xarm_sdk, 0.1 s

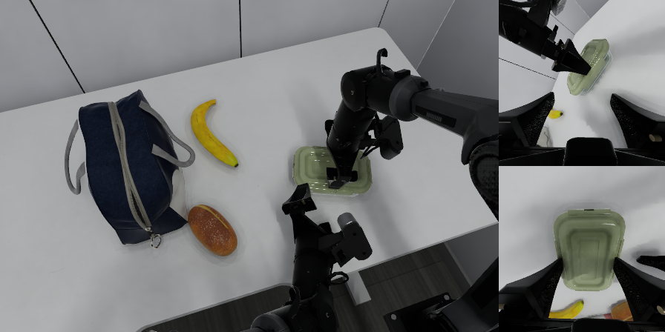R 327 -277 63, 0 1 -100, -93 37 0, 84. L 247 -199 66, 83 -43 -36, -51 -33 -79, 100. Camera 30 -6 671, 49 -15 -86, -29 -96 0
right.set_servo_cartesian([327.2, -276.8, 63.1, 179.8, 0.3, -111.8])
right.set_gripper_position(720)
left.set_servo_cartesian([247.0, -198.8, 65.8, -114.4, -29.6, -104.8])
left.set_gripper_position(850)

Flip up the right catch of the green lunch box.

right.set_servo_cartesian([314.9, -279.5, 46.0, 176.5, -1.6, -113.3])
right.set_gripper_position(679)
left.set_servo_cartesian([293.2, -220.3, 61.0, -114.9, -29.4, -103.2])
